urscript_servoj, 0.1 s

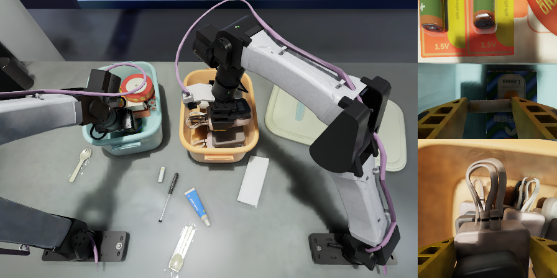R joints 43 136 135 -83 -10 -56, 333 11 138, -4 20 -98, 99 17 0, 73. L joints -10 94 51 -23 -14 -20, 352 319 59, 43 17 -89, 25 -97 -7, 48. Camera -8 23 608, 49 1 -87, 1 -100 0
servoj([0.7501, 2.3701, 2.3606, -1.4460, -0.1768, -0.9763]) # right
rq_move(57) # right
servoj([-0.1714, 1.6350, 0.8858, -0.4097, -0.2480, -0.3540]) # left
rq_move(124) # left

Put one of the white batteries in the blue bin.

servoj([0.7516, 2.2909, 2.3827, -1.4752, -0.1642, -0.9586]) # right
rq_move(167) # right
servoj([-0.1668, 1.6635, 0.8559, -0.2646, -0.1884, -0.3379]) # left
rq_move(242) # left
